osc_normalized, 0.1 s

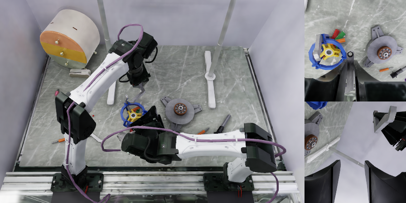R 208 4 211, 90 14 -41, 33 42 85, 44. L 344 61 215, 39 -2 -92, 37 -91 18, 13. Camera -175 42 954, 51 -4 -86, -1 -100 4

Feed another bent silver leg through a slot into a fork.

[0.000, 0.000, 0.000, 0.000, 0.000, 0.000, 0.01, -0.018, -0.029, -0.011, 0.002, 0.016, 0.026, 1.00]
